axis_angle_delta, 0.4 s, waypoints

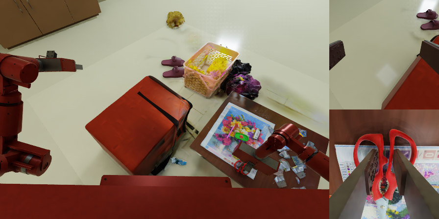R 347 -384 32, 0 0 -100, 58 81 0, 19. L 646 419 407, 75 2 -66, 3 -100 0, 94. Base. Camera 113 -5 841, 59 2 -81, 2 -100 -1

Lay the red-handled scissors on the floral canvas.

right position: 0.4 0.3 -0.4; rotation: -0.01 -0.84 0.54 0.3; gripper: 0.3
